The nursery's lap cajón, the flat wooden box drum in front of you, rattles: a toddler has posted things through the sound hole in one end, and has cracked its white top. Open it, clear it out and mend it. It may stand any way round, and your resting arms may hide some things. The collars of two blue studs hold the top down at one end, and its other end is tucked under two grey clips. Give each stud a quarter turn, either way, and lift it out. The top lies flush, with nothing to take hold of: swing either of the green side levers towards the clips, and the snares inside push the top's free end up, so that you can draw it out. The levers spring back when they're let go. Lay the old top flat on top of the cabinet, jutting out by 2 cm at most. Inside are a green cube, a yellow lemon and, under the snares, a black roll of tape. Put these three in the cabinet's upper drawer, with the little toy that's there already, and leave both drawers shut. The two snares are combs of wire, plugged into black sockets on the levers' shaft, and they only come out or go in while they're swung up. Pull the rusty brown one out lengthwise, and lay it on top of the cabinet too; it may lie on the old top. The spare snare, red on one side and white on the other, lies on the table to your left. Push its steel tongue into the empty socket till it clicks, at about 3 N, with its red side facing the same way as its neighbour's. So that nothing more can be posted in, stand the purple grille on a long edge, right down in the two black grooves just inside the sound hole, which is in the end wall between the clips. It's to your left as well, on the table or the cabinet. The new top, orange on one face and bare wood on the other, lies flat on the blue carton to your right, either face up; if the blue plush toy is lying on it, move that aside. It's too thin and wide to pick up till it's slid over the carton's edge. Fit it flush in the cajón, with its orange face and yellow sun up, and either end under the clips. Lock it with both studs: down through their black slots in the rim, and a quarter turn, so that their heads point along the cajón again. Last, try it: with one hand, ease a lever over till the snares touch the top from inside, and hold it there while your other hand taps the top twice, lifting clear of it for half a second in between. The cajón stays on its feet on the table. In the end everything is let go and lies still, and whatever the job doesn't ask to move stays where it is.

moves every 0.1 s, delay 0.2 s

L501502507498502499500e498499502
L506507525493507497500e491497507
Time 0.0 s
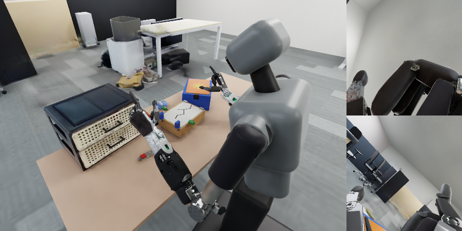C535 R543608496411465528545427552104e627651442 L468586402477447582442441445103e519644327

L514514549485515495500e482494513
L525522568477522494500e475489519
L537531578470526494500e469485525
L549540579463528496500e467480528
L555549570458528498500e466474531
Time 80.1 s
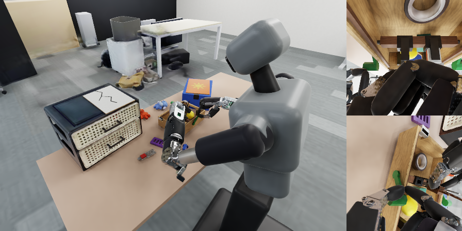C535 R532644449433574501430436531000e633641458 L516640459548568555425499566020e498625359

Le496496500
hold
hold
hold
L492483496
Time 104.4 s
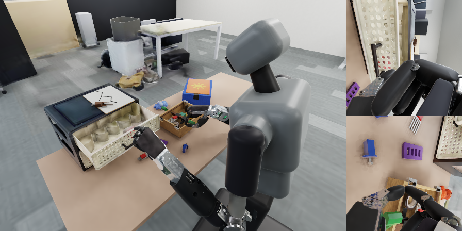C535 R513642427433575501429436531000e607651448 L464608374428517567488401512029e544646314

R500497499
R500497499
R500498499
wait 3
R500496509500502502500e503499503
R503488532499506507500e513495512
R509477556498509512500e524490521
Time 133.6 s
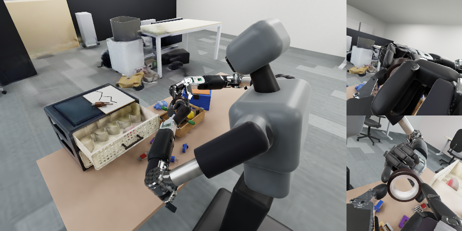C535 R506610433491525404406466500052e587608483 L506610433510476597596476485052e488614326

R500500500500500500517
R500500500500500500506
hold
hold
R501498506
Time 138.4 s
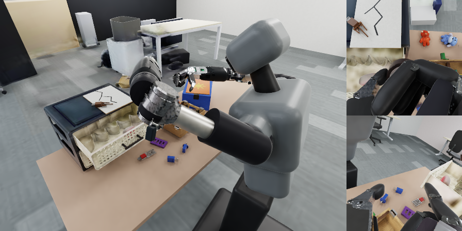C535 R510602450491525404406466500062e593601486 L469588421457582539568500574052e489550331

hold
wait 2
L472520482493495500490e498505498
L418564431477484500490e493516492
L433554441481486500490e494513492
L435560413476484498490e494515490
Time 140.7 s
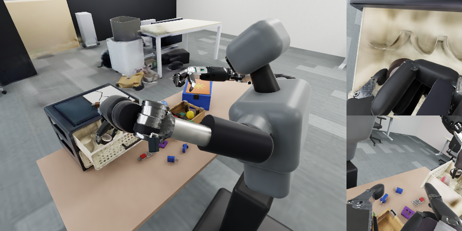C535 R510602450491525404406466500062e593601486 L432622379455589488545534582052e486557328

L500504500
L500505500
L500504499
L500504499
L500505500
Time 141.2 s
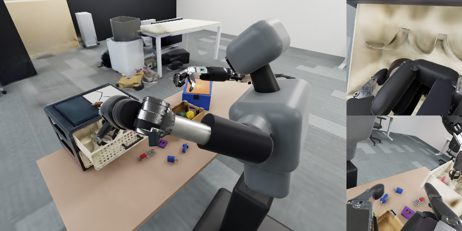C535 R510602450491525404406466500062e593601486 L432623379455588488545534582052e486557329

L500505500
L500504499
L499503499
hold
hold
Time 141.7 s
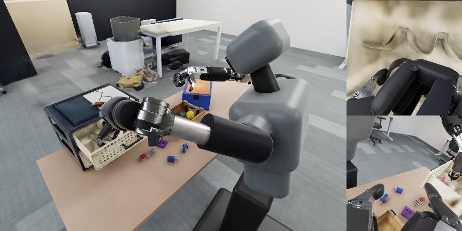C535 R510602450491525404406466500062e593601486 L432625379455589488546534582052e485557329

hold
L500500499500500500530
L500500500500500500530
L500500500500500500524
L500500500500500500506
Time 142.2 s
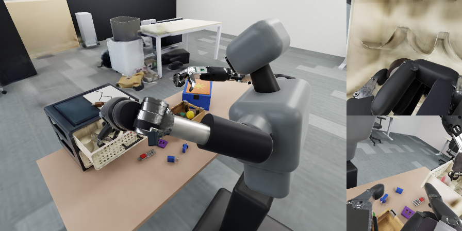C535 R510602450491525404406466500062e593601486 L432625379455589488546534582067e485557330

hold
hold
L500484500
L500467500
L500459501
L500460501
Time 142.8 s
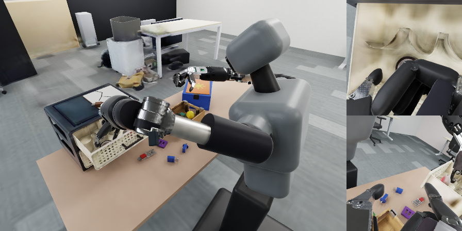C535 R510602450491525404406466500062e593601486 L432621379455588487546535582070e486556329

L500476501
L500492501
hold
hold
L504500507503500499500e500500500
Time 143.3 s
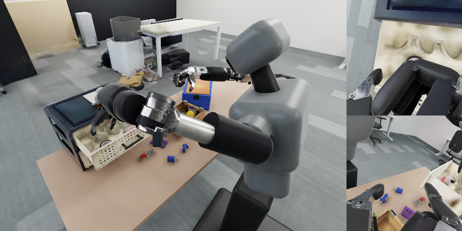C535 R510602450491525404406466500062e593601486 L432609379455588488545534582070e488553327

L515499526511500497500e499501501
L529497548521500495500e499502501
L543493563528499491500e498502502
L554486568530497487500e498503503
L559479564529495485500e498503503
L558476554525494484500e498503503
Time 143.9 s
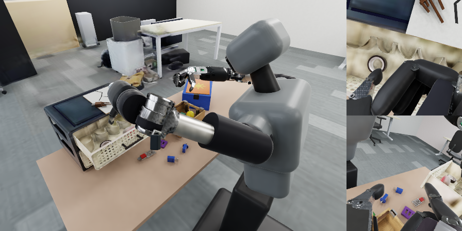C535 R510602450491525404406466500062e593601486 L446606400464592518544499590070e488553327

L552476541520495485500e498503503
L542480528514496487500e499502502
L526488516508498492500e499501502
L510496506503499497500e499501501
L503500501
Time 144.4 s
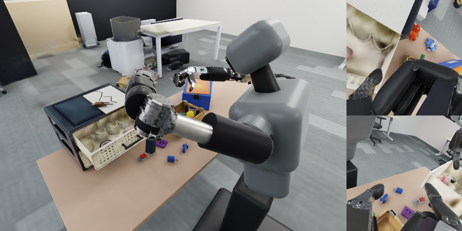C535 R510602450491525404406466500062e593601486 L471595423483585550529456585070e487555328

hold
hold
hold
L503502501500501499500e499501501
L510507502500502496500e497505501
L520513504501504491500e495511501
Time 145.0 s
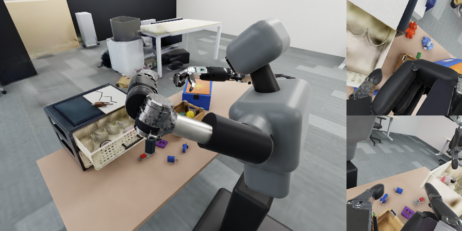C535 R510602450491525404406466500062e593601486 L473594424485585551528454584070e486555328

L530517504502505487500e493517501
L537518503502506484500e492522499
L542517502503506482500e491527498
L544513500504505479500e492530496
L543508497506505478500e494533493
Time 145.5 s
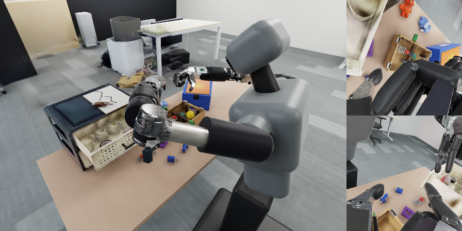C535 R510602450491525404406466500062e593601486 L487601425507584554524446581070e484563328

L540502495507504478500e496535491
L536496493507502477500e498536488
L529491490507501478500e501535486
L522488488508500479500e504533484
L515486488508498481500e506530483
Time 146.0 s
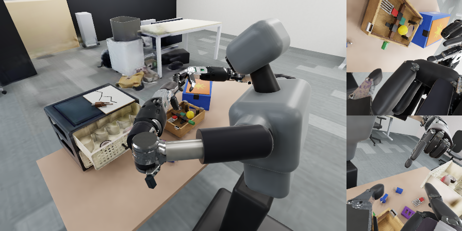C535 R510602450491525404406466500062e593601486 L509601423544565562502430571070e482581323

L509486488507497484500e508527483
L505487488506497487500e508523484
L503489489505497490500e508518486
L501492492504497493500e506513490
L500495495502498495500e504507494
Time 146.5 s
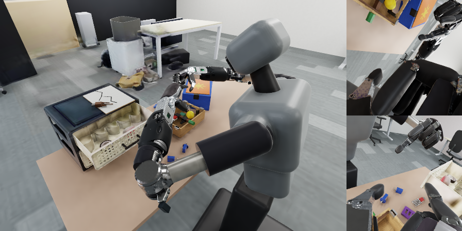C535 R510602450491525404406466500062e593601486 L514594416556543571479424562070e485594315

L500498498e501503498
hold
hold
hold
hold
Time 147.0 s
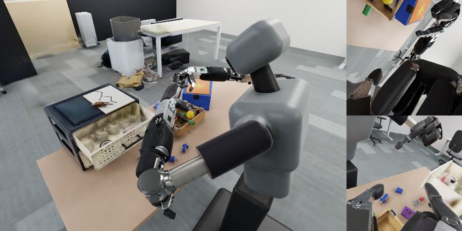C535 R510602450491525404406466500062e592600486 L514593415556539573475424560070e486597313

R499502498501501498500e500498500
R496507493503502494500e497495500
R492514486506503489500e493491500
R489523482510505485500e490487499
R488531480514507482500e488484498
R490539483518509480500e486480497
R493546490523511479500e486478496
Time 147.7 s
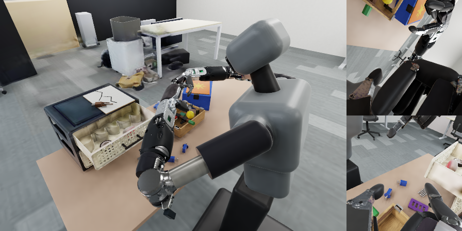C535 R505612444489541409401488506062e589595486 L514593415556539573475424560070e486597313

R497550500528513480500e486476495
R502550511531513482500e487475494
R506547523533513484500e488475493
R510541534534513487500e490475493
R512531540534512490500e492477493
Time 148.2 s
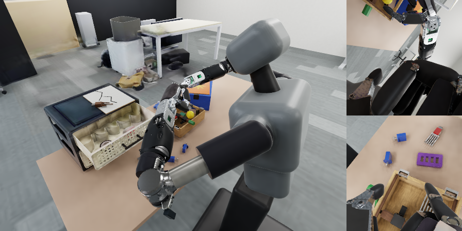C535 R504637448492584446407513534062e583583484 L514593415556539573475424560070e486597313

R513522542531510492500e494479493
R513514538527507494500e495483494
R511507530520505495500e497487495
R507503517511502497500e498492497
R502501505504501499500e499497499
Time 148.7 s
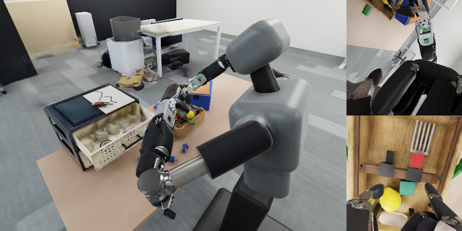C535 R510648468499600493416502554062e580574481 L514593415556539573475424560070e486597313

hold
R500501498
R500501498
R500501498
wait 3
R500500499500499500484
R500500500500499500484
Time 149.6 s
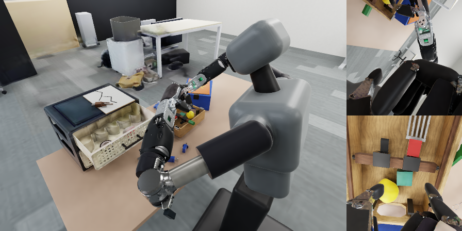C535 R511648470500600500417500556062e580572480 L514593415556539573475424560070e486597313

R500500500501500500494
hold
hold
hold
R500504500
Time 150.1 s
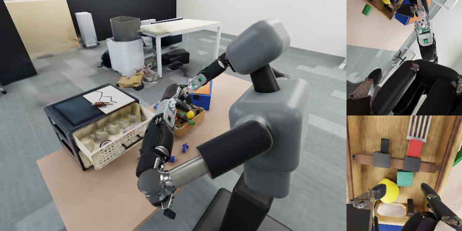C535 R511648470500600501417500555052e580572480 L514593415556539573475424560071e486597313

R500508500
R501510501
R500509502
R500508501e494498496
R500507501e493496495
R499504502
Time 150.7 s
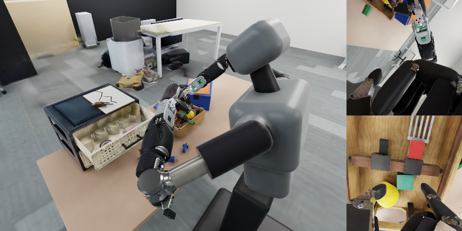C535 R511652470500600500417500555052e579574480 L514593415556539573475424560071e486597313

R499505502
R500505501
R500506501
R500505501e495497496
R500505501e494496495
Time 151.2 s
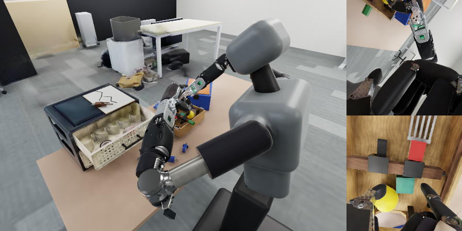C535 R511655470500600501416500555052e577574479 L514593415556539573475424560071e486597313

R499504502
R499505501
R500505501
R500505501
R500505502
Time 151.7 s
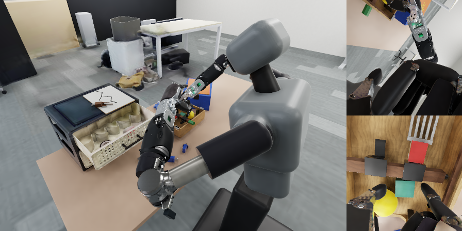C535 R511657470500600501416500555052e575574478 L514593415556539573475424560071e486597313

R500504501
R500503501e496497496
Re496496496
R499499502
hold
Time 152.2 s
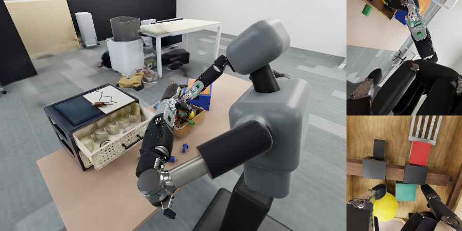C535 R511659470500600500417500555052e574574477 L514593415556539573475424560071e486597313

hold
R500500501500500500460
R500500501500500500460
R500499501500500500479
R500499500500500500478
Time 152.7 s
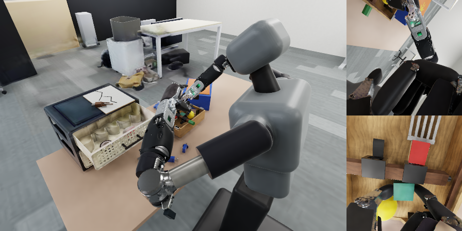C535 R511659470500600501416500555028e574573477 L514593415556539573475424560071e486597313

R500500500500500500478
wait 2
R500482500
R500464500
R499455501
R500457500
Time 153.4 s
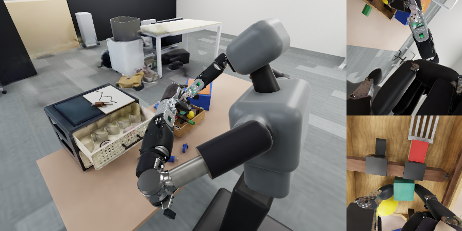C535 R511652470501600501417500555028e575570476 L514593415556539573475424560071e486597313

R500475500
R500492500
hold
hold
hold
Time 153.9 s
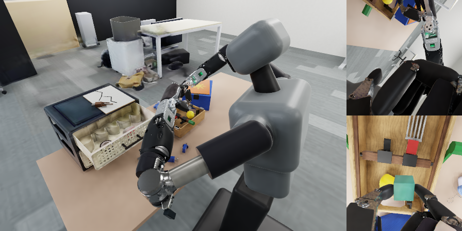C535 R511641470500600501416500555028e578564476 L514593415556539573475424560071e486597313

R490497484493497503490e498504501
R469486450476491511490e493514502
R456473428465487517490e490521503
R466472444472490514490e491519502
R486487477488496505490e496509501
R497498496
hold
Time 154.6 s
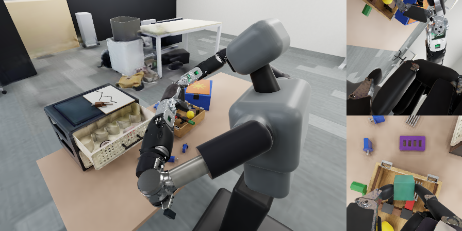C535 R497631447484590460409502541028e576569477 L514593415556539573475424560071e486597313

hold
hold
R501502495497500500490e500504501
R504505483489499498490e500511504
R510508468479496495490e500521506
R515506456470495494490e501531508
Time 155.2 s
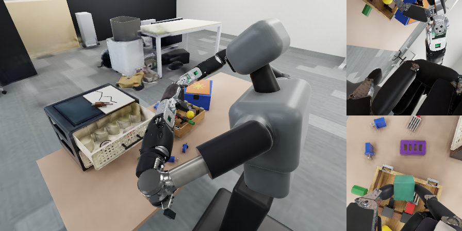C535 R497631444485588454409506540028e576573478 L514593415556539573475424560071e486597313

R518500450462495493490e504539509
R519490451456495494490e507545508
R518479459453496496490e511548507
R516470473451498498490e516550505
R514465489452500501490e520550502
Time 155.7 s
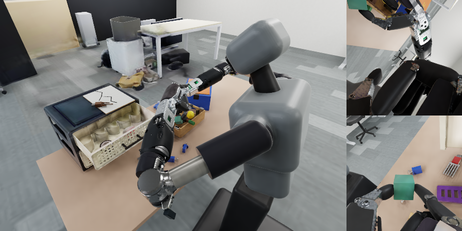C535 R505628420499536407408536515028e579591481 L514593415556539573475424560071e486597313

R512464505455503503490e523547499
R510467518458505504490e524542497
R510474526464507505490e524536495
R509481528472507505490e522529495
R508487525479506505490e517521495
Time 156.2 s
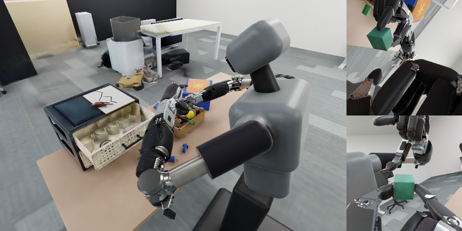C535 R511610424494458410405532492028e589613481 L514593415556539573475424560071e486597313

R505493515488504503490e510512497
R503498505495501501490e504504499
R501498500
hold
hold
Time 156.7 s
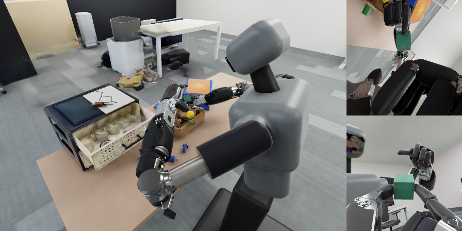C535 R513606431491440421404525492028e595620480 L514593415556539573475424560071e486598314

hold
L493508509e499508508
L482524525e497523524
L481529528e498525527
L491516515e499513515
L498503503
hold
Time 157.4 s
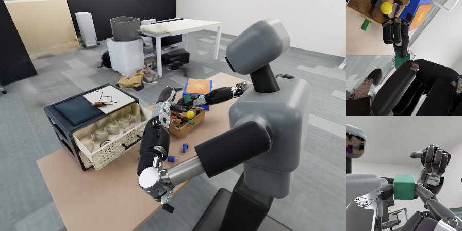C535 R513606431491440421404525491028e595620480 L508601424556539573474424560071e485604320

hold
hold
L502502503500501501481
L504503506500501501481
L505504507500500500493
L504504506
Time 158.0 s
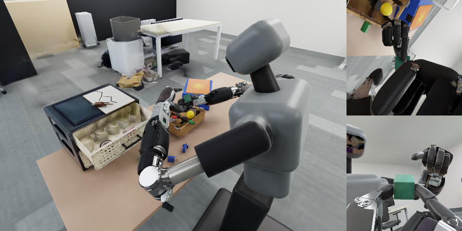C535 R514606431491440421404525491028e595620480 L509602424556539573475424560062e485605322

L504503505
L503503505
L503503505
L503503504
L502502504
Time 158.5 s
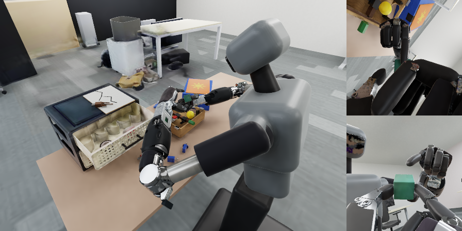C535 R514606431491440421404525491028e595620480 L511603427556539573475424560057e485606324

L502502504
L502502503
L502502503
L502502503
L502502503
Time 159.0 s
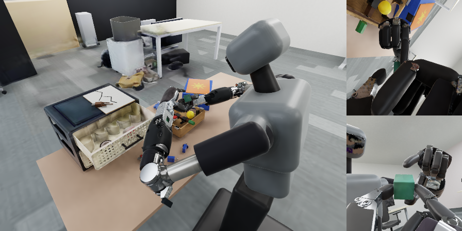C535 R514606431491440421404525491028e595620480 L512604429556539573475424560056e485607326

L501502503
L501502503
L502502503
L502502503
L502502504
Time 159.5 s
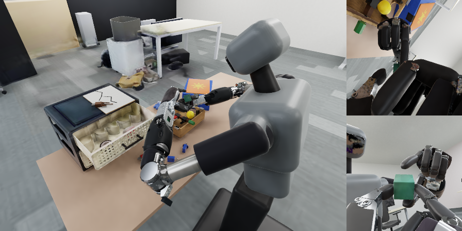C535 R514606431491440421404525491028e595620480 L513605430556539573475424560056e485608328

L501502503
hold
hold
hold
hold
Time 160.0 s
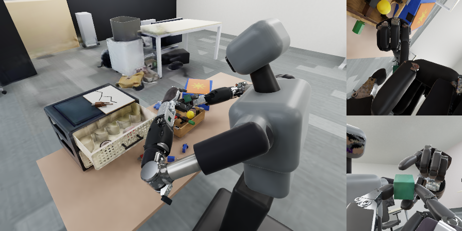C535 R514606431491440421404525491028e595620480 L514605431556539573475424560056e485609329

L500500500500500500460
L500500500500500500460
L500500500500500500475
L500500500500500500479
L500500500500500500479
L500500500500500500479
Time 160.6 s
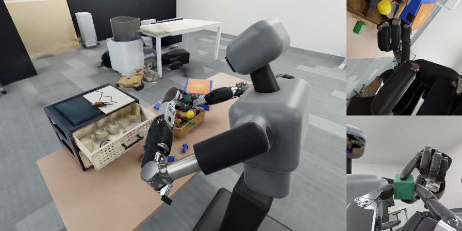C535 R513606431491439421404525491028e595620480 L514605431556539573475424560028e485609329

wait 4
R500500500501500500526
R500500500501500500526
R500500500500500500520
R500500501500500500506
R500500501500500500505
R500500501500500500505
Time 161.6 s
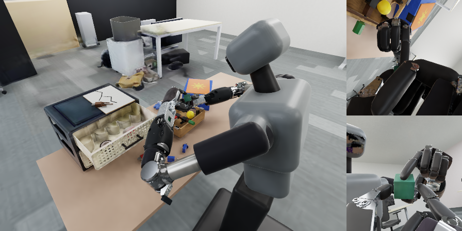C535 R514606431492440420404525491040e595620480 L514605431556539573475424560028e485609329

R500503506
R501506511
R500508514
R500508514
R500507513
R500506511
